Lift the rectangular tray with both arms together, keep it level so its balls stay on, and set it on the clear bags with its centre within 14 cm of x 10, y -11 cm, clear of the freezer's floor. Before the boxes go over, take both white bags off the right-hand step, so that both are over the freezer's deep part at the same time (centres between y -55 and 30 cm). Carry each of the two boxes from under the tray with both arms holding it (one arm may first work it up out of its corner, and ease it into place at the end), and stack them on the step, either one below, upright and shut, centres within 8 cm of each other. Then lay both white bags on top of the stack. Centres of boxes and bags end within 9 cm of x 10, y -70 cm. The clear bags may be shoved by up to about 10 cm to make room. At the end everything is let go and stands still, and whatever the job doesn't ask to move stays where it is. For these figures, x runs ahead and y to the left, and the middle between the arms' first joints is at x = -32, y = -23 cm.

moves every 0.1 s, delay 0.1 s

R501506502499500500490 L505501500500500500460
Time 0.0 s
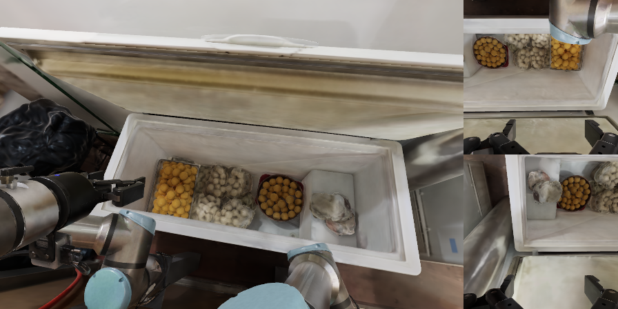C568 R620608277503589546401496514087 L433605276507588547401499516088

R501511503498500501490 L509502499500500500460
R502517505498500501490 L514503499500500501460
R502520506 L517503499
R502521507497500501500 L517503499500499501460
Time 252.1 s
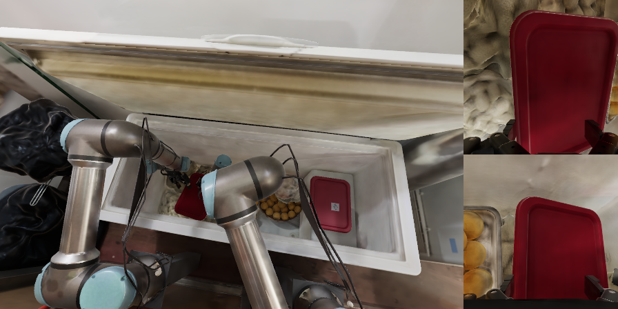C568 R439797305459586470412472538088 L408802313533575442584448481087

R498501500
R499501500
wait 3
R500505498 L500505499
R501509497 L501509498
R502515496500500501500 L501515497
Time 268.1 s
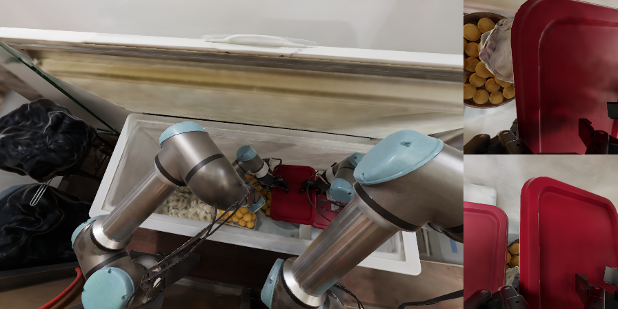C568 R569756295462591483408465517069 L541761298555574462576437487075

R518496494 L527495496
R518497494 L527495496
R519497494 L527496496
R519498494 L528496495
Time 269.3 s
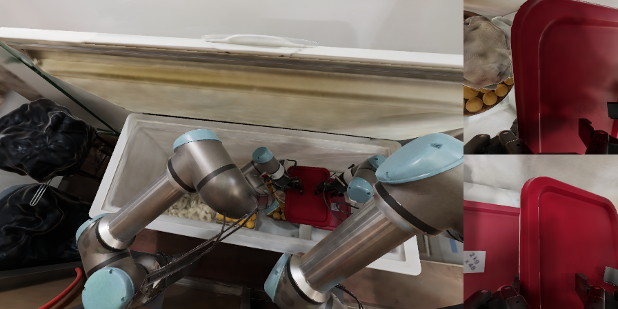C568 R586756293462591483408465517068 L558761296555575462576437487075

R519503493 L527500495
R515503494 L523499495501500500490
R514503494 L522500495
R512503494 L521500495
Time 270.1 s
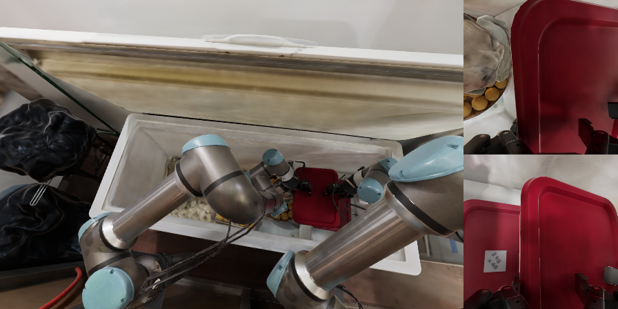C568 R596757291461591484409463517068 L567763294554576463578438486075

R508503495500499503490 L516499496
R507503495 L515499496
R504502495 L512498497
R502503496 L511499497
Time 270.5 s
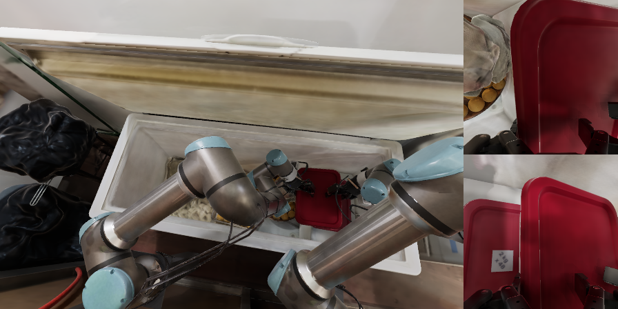C568 R599758291460590484409462516067 L570763294553576463578439486075

R501503496 L510500497
R500504496 L509501498
R499504496 L509501498
R499504496 L508501498
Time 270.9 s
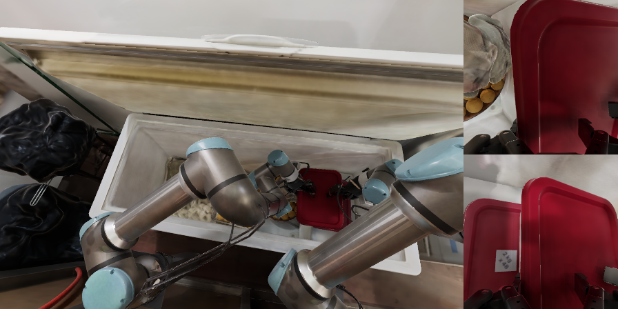C568 R600759290460590484409462516067 L572764293553576463578439486074

R498504496 L508501498
R498504496 L507501498
R498504497 L507501498
R497503497 L507500498
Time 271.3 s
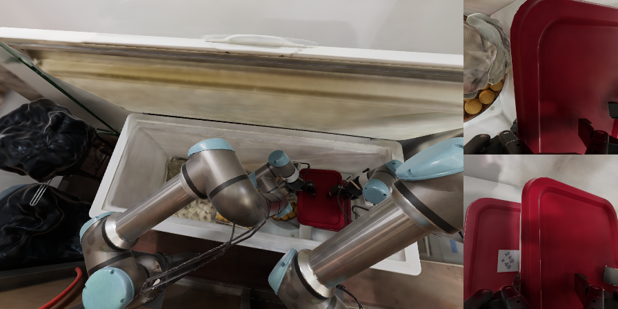C568 R601761290460590484409462516067 L572765293553576463578439486074

R497503497 L506499498
R496503497 L506499498
R496503497 L506499498
R496503497 L506500498
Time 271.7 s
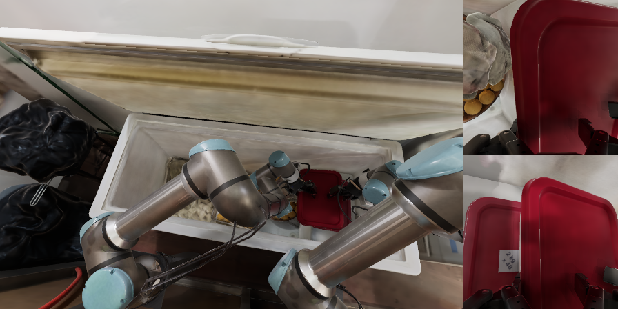C568 R601761290460590484409462516067 L573766293553576463578439486074

R496503497 L506500498
R496503497 L506500499
R496503497 L506500499
R496503497 L506500498
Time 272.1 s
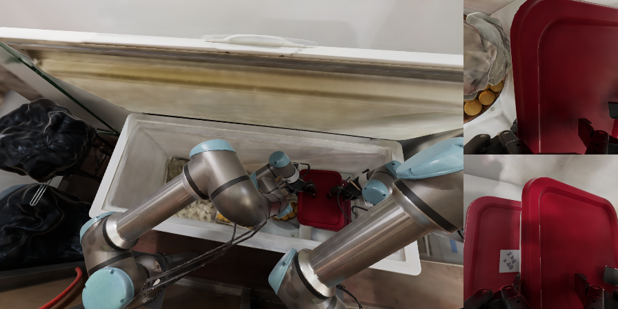C568 R602762290460590484409462516067 L573767293553576463578439486074

R496503497 L506499498
R496502497 L505499498
R496501497 L505498498
R496501497 L505498498
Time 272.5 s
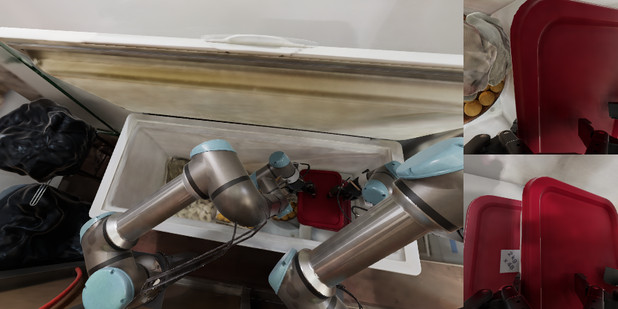C568 R602763290460590484409462516067 L573768293553576463578439486074

R495500497 L506498498
R495500497 L506498498
R495500497 L506498498
R495500497 L506498498
R495500497 L506498498
R495500497 L506498498
R495500497 L506498498
R495500497 L506498498
R495500497 L506498498
R495500497 L506498498
R495500497 L506498498
R495500497 L506498498
R496500497 L506498498
R496500497 L506497498
R495500497 L506497498
R495500496 L506497498
R495500496499500502521 L506497498500500500514
R495500497499500502521 L506498498
R495500497499500502521 L506498498
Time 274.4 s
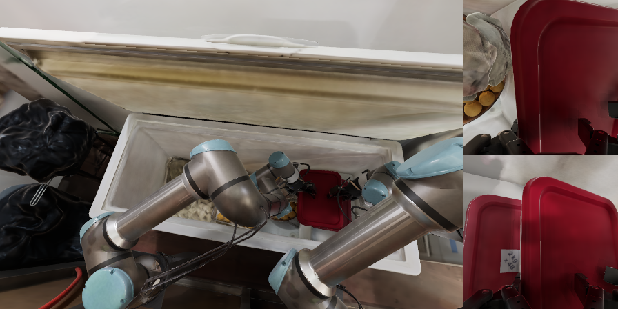C568 R602763290460590484409462516067 L573768293553576463578439486074

R495500496499500502521 L506497498
R496500497499500501516 L505498498
R499499498 L502499500500500500490
R499499498 L502499499500500500489
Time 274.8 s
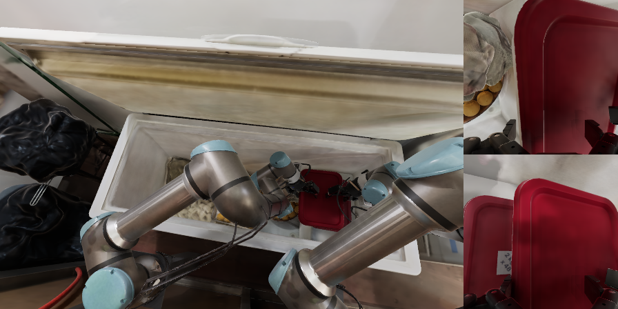C568 R601764290458589483409461516087 L574767293553576463578439486087

R499499498 L501499499500500500489
hold
L501500499500500500495
L501499499
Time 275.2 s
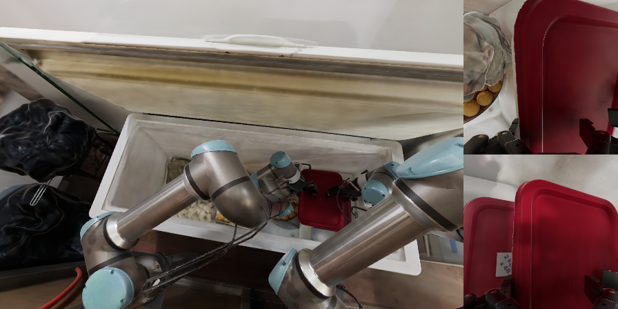C568 R601763289458589483410461517088 L574767293553576463578439486077

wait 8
R502496501
R505492502
R505486502500500498500
R505482503500500496500
R505479503500500494500
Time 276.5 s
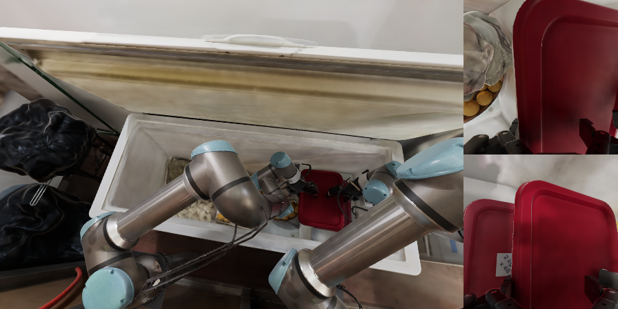C568 R601762289458589483409461517087 L574767293553576463578439486076

R503477503499500493500
R502481503499500494500
R503480503500500493500
R504480503500500493500
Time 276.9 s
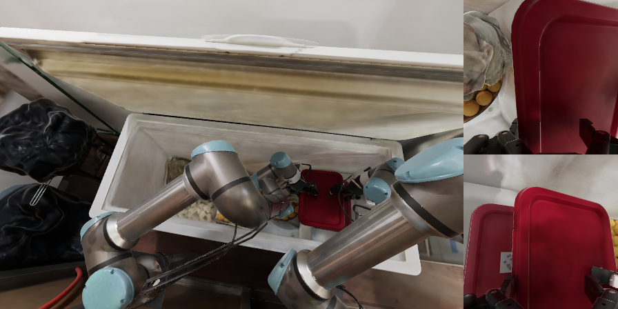C568 R602756290463591482408466517087 L574767292553576463578439486076

R505478503500500492500
R505477502500500492500
R505477502500500491500
R505476502501500491500
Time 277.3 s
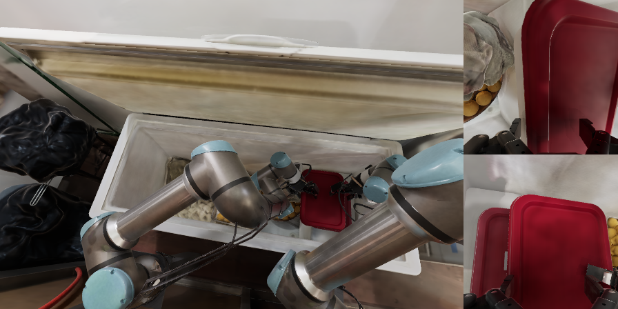C568 R603751290468593482406471517087 L575767292553576463578439486076

R505478502501500492500
R506478503501500492500 L500500501
R506478503501500492500 L501500500500500501500
R507477503501500492500 L502499500
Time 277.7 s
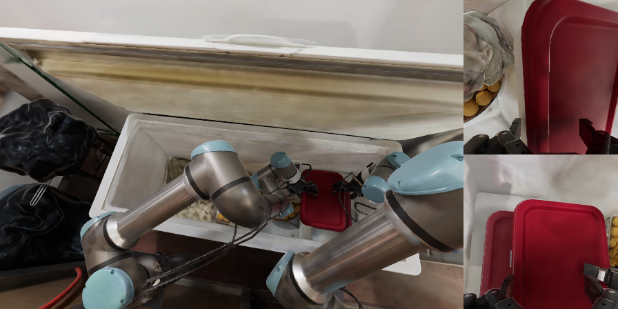C568 R604746290475595482404478517087 L575767292553576463578439486076

R507477503501501492500 L503499500501500502500
R507476502501501492500 L505498500
R507476502501501492500 L505498499501501502500
R507476502501500492500 L505498499501501503500
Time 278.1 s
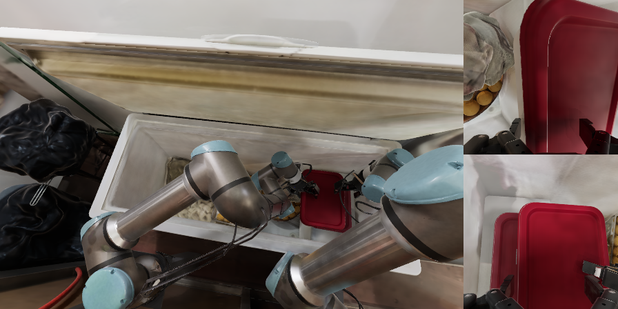C568 R605740291481597483403484517087 L575767293552577463579440486076

R506480502501500493500 L504498499
R506480502502500494500 L505498499
R506480502502500494500 L506497499501500503500
R507478502502500495500 L507497498
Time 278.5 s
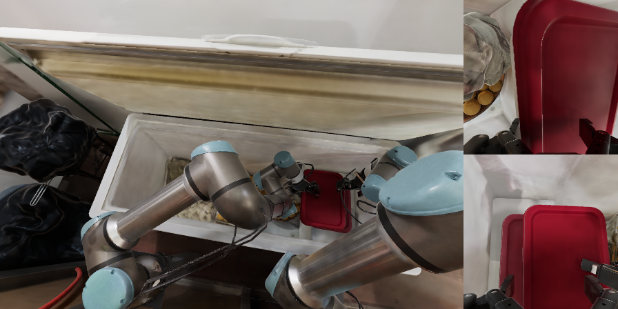C568 R606735291486598484402489517087 L576767292550578463580442485076

R507477502502500495500 L508496498501500503500
R507476502502500495500 L508496498501500503500
R506476501502500495500 L508496498501501503500
R506476501502500495500 L508496498501501504500
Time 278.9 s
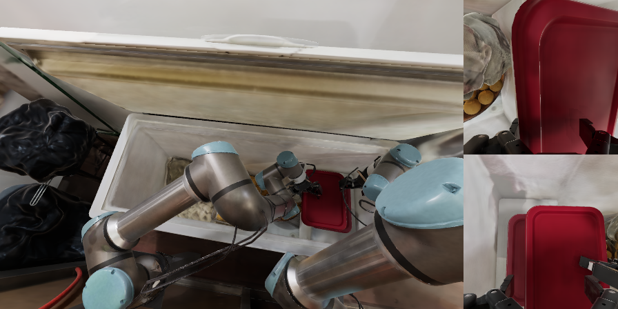C568 R608730291490598486402493517087 L577766292548580464581444484076

R505480501502500496500 L507496499500501503500
R505480501502500496500 L508497499
R505480500502500497500 L509497498
R506478500502500497500 L510498498
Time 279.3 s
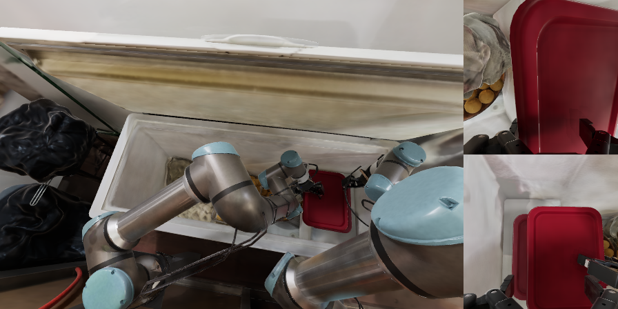C568 R609724291494599487402496517087 L579765292545581464583447484076

R506477500502500498500 L511498498
R507476499502500498500 L511499498
R507476499503500498500 L510501497500500501500
R507476499503500498500 L510502497
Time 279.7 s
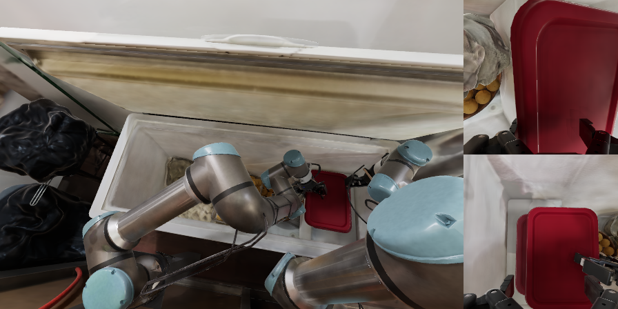C568 R610719291496599489402498517087 L581764292545581464583446484076

R505480500503500498500 L508502497
R505480500 L508502497
R505480500502500499500 L508502497
R506478499503500499500 L508502497
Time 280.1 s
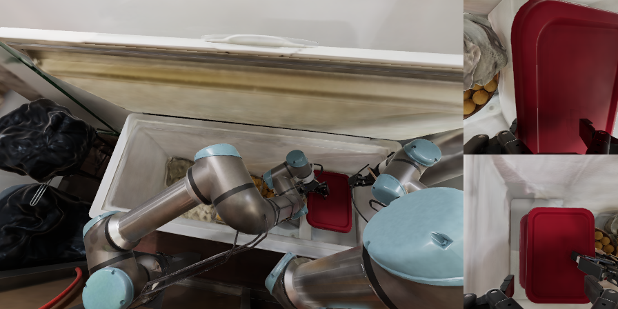C568 R611714291497600491401499517087 L583764291545582464583447484076

R506477499 L509503497
R507476500503501499500 L509503497
R507475499503501500500 L510503497
R507475500503500500500 L510503497501500501500
